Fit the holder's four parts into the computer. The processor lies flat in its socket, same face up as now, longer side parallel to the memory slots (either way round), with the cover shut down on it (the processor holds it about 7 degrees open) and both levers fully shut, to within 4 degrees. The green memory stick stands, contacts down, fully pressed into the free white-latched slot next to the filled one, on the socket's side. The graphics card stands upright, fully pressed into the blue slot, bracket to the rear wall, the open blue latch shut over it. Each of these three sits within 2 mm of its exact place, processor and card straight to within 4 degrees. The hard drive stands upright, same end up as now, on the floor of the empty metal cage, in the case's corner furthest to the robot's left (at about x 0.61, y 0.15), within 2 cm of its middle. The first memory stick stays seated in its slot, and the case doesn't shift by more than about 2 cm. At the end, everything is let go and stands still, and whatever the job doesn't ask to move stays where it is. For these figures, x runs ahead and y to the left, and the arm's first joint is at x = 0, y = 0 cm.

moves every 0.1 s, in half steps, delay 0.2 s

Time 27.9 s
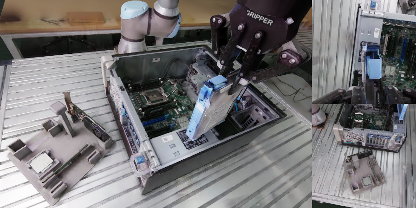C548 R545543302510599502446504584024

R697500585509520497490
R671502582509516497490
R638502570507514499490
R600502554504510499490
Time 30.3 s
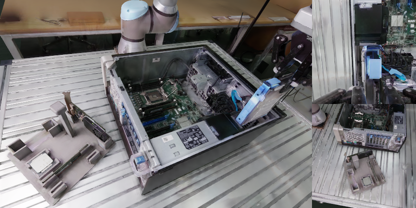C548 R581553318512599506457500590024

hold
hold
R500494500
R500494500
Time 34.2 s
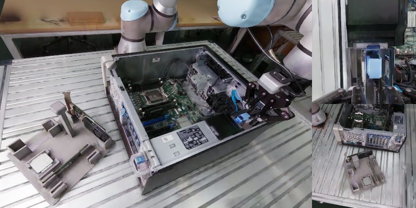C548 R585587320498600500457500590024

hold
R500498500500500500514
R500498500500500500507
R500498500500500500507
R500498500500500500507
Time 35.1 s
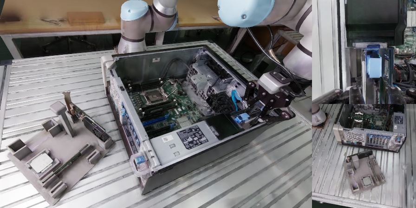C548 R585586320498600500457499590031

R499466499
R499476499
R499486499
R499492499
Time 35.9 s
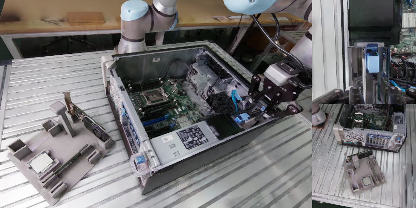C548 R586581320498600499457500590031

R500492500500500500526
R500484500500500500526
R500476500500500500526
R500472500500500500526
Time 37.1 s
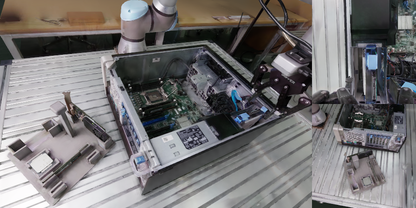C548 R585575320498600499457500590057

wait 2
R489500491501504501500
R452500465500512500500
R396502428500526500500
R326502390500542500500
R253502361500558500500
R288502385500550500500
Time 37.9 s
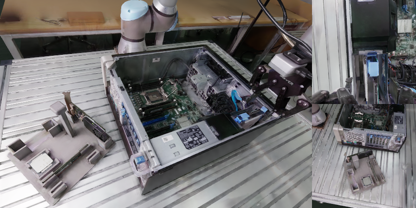C548 R578575315498600499463500593057

R234504379501560499500
R297504415501544499500
R238504412501556499500
R296502436500542500500
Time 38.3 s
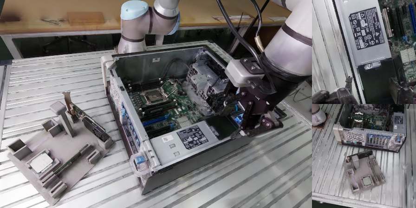C548 R550575300498600500485500599057

R229502437500556500500
R290502456500544500500
R225502461500558500500
R287502476500544500500
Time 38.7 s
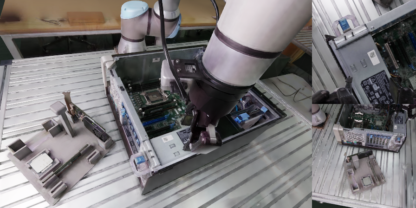C548 R522575291499600500506500600057

R231502488500556497500
R292502496500542497500
R248502511500552497500
R225502527499558499500
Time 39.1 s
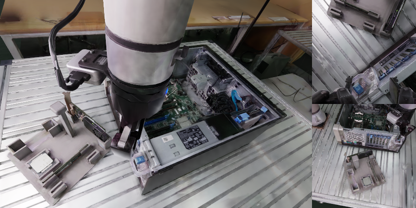C548 R493575288499600500526500596057

R276502528500546500500
R275502541500548500500
R301500545500542500500
R337500542500534500500
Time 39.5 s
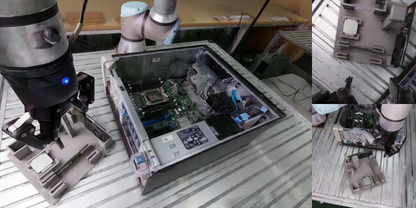C548 R465575290500600500546500589057

R385502534500524500500
R429502522500516500500
R463502514500508500500
R482502507
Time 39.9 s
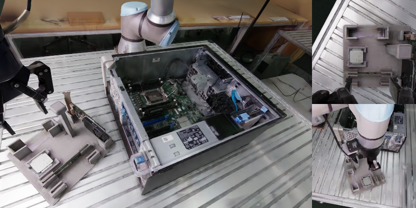C548 R447575294500600500557500582057

R490502504
R494502503
hold
hold
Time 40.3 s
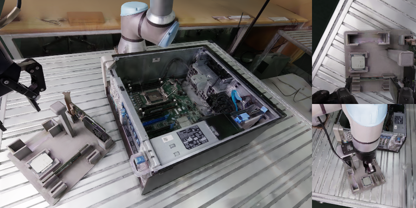C548 R445575295500600500558500581057

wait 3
R497526491
R489594474
R481680460
R477758456
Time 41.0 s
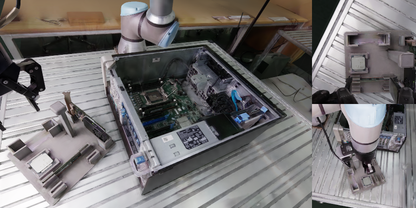C548 R444576295500600500559500581057

R482722464
R488732476
R494692489
R499640496
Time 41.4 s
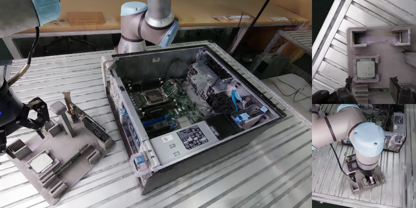C548 R441602290500600500558500581057

R501592499
R503552500
R503528500
R503514500
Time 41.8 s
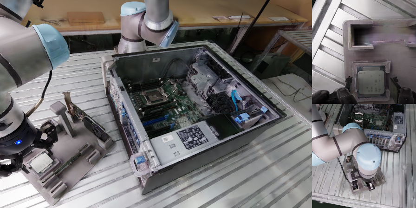C548 R441618289500600500558500581057

R501508501
R501506501
hold
hold
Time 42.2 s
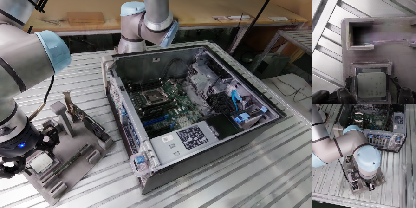C548 R441620289500600500558500581057

hold
hold
hold
R500498500500500500470
R500498500500500500470
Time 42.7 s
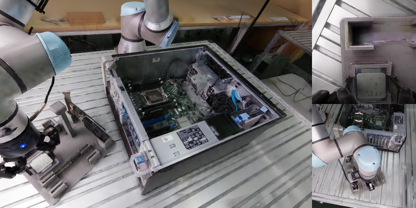C548 R441620289500600500558500581057

R500498500500500500470
hold
R499498499500500500481
R499498499500500500485
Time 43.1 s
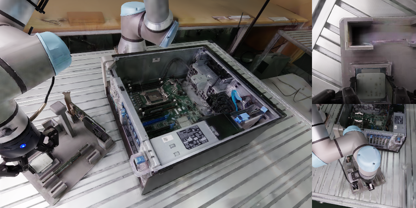C548 R441620289500600500558500581043

R499498499500500500485
R499498499500500500485
hold
hold
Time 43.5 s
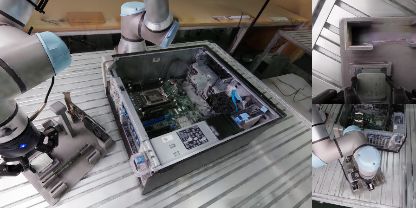C548 R441620289500600501558499581043

hold
R500474500
R501408501
R507322510
R514248526
R514282526
R522272540
R522314540
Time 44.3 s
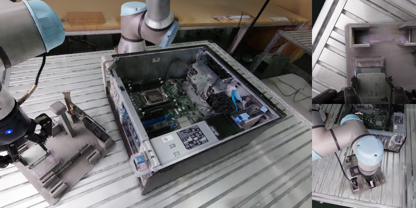C548 R442599290500600501558500581043

R518364533
R512412524
R507452513
R504478507
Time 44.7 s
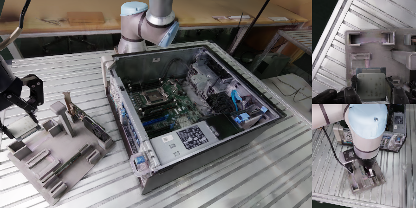C548 R444578294500600501558500581043

R501490504
R500496503
hold
hold
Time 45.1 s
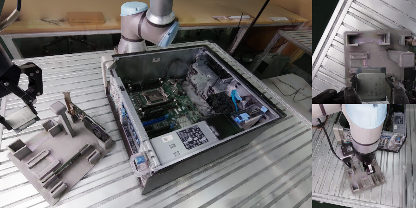C548 R444575295500600501558500581043

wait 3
R517498506500496500490
R562486526500482500490
R628470563500462500490
R699454610500438500490
R675460600500446500490
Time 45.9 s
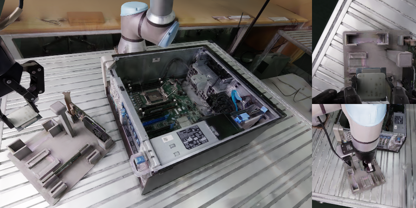C548 R448574297500600500555500583043

R714460643500430500490
R738470687500416500490
R694480660500430500490
R711490702500418500490
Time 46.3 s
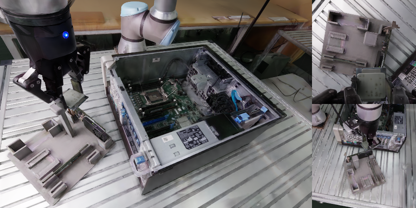C548 R472569311500600500532500595043

R651498655500438500490
R661512692500428500490
R661526717500420500490
R626526679500434500490
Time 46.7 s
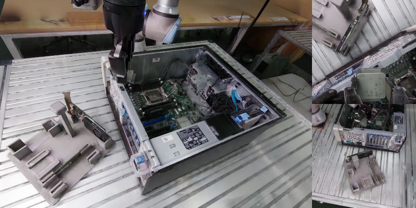C548 R495567333500600500501500600043

R618536687501432501490
R597542671501438501490
R574538642501450501490
R550530603500464500490
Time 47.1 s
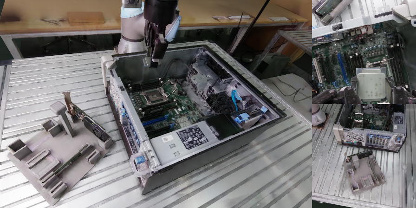C548 R513571358500600500469500595043

R529520564500478500490
R514512534500488500490
R508506517500494500490
R506504509
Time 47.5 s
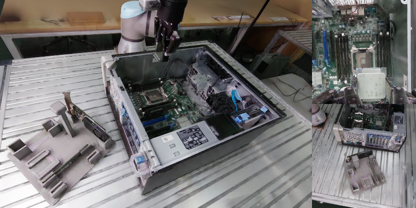C548 R517574367500600500459500591043

R503502506
hold
hold
hold
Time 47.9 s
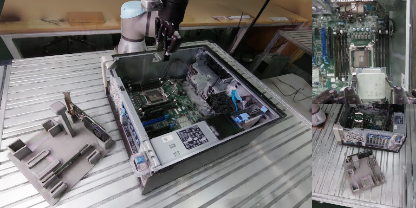C548 R518574368500600500457500590043

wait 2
R499510493
R499536482
R498574466
R496618456
R496654453
R496680462
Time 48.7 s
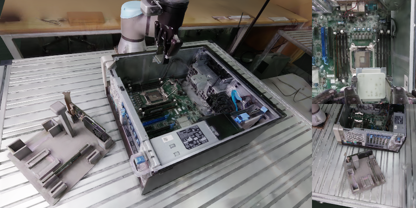C548 R518580366500600500457500590043

R498690475
R497682491
R497658503
R498620510
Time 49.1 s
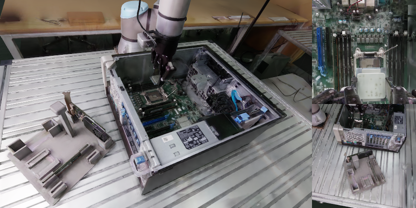C548 R517601361500600500457500590043

R498578510
R498546507
R499524504
R499512501
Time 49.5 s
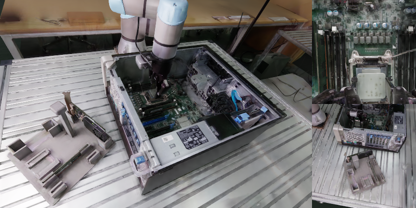C548 R517614362500600500457500590043

R499506499
hold
hold
hold
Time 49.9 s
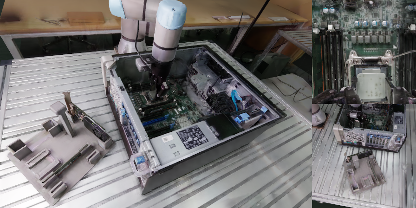C548 R517616362500600500457500590043

hold
hold
R501500501500500500514
R501500501500500500507
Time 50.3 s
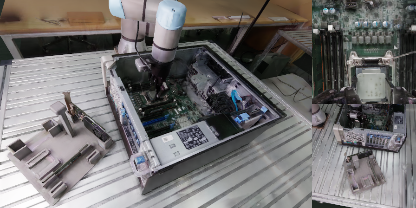C548 R517616362500600500458500591043

R501500501500500500507
R501500501500500500507
R500500503500500500505
hold
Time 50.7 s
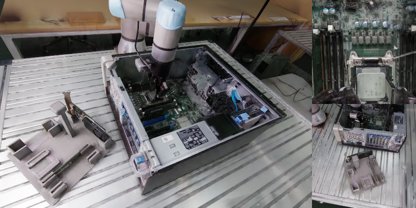C548 R517616362500600500458500591052

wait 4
R516490502
R552460511
R600418528
R638380550
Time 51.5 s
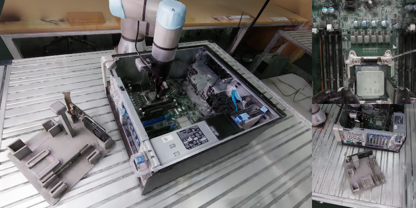C548 R518616363500600500457500591049

R652362573
R632374575
R594406559
R557440539
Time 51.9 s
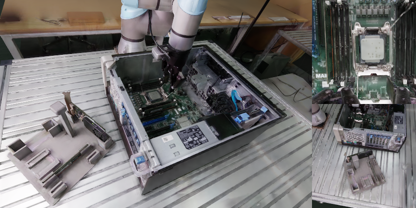C548 R534602369500600500457500591049

R529466522
R515482510
R507492504
R503496500
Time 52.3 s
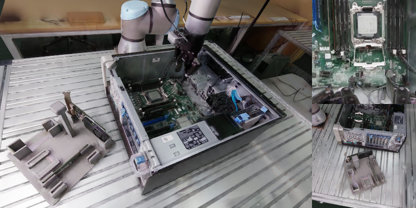C548 R541595374500600500457500591049

hold
hold
hold
hold
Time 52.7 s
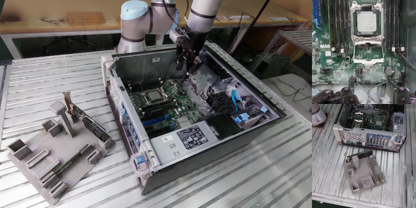C548 R541594374500600500457500591049

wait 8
R501512501
R501524501
R503534500
R503542500
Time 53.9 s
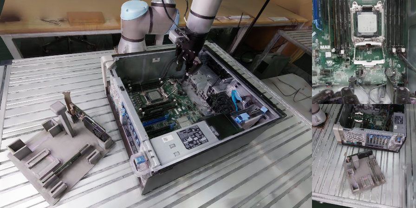C548 R541596374500600500458500591049

R503546500
R503546500
R500548500
R499548499
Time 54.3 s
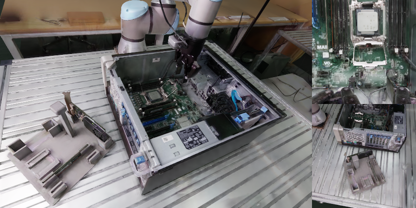C548 R541601374500600500458500591049

R499540499
R493534496
R487530493
R479522490
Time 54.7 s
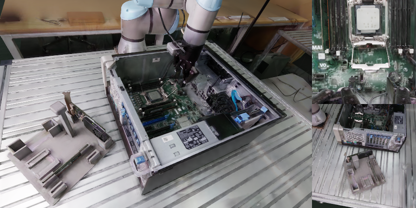C548 R541606374500600500458500591049

R473514487
R469502485
R466494483
R466486483
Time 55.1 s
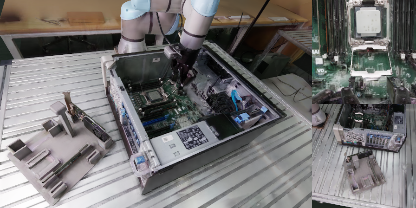C548 R539608373500600500458500591049

R468480484
R469478485
R471476484
R468478481
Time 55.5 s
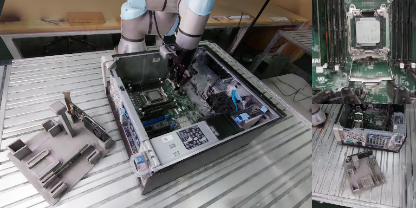C548 R534607371499600500458500591049

R464480480
R469486483
R468490481
R465492481
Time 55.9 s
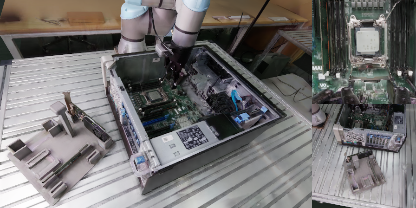C548 R531605369499600500458500591049

R469494483
R465498481
R464500480
R466502483
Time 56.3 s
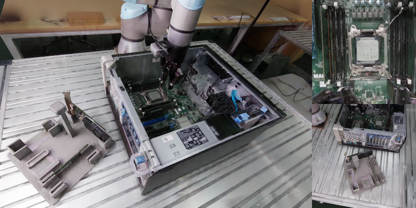C548 R527604368499600500458500591049

R465506481
R465510481
R466512483
R468516484
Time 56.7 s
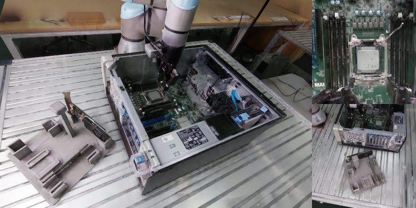C548 R522605365500600500458500591049

R472518485
R473518487
R478518488
R482516490
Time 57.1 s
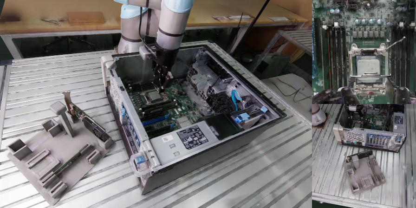C548 R519606364500600500458500591049

R485516493
R487516493
R489514494
R489514494
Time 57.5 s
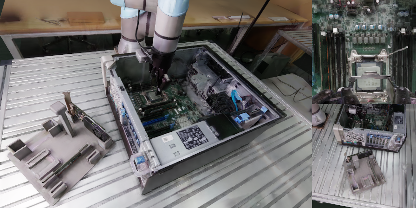C548 R517608363500600500458500591049

R492514494
R492512494
R493512496
R493510496
